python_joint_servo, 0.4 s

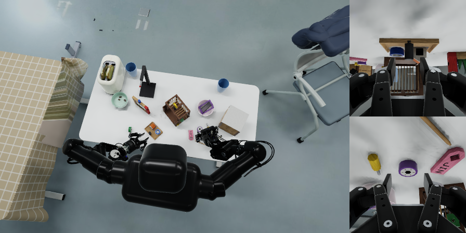R joints 71 -41 -35 107 -82 -8 -28, 333 -196 49, 50 28 -82, -49 87 0, 54. L joints -28 52 16 -110 -50 -23 -34, 245 171 55, 64 -51 -57, 61 79 -1, 39. Camera 10 -71 1444, 28 5 -96, 14 -99 -1
right.servo_j([1.235, -0.720, -0.605, 1.861, -1.428, -0.142, -0.486])
right.gripper.move(0.054)
left.servo_j([-0.485, 0.900, 0.275, -1.925, -0.866, -0.399, -0.586])
left.gripper.move(0.039)

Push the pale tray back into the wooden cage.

left.servo_j([-0.497, 0.824, 0.250, -1.852, -0.909, -0.378, -0.570])
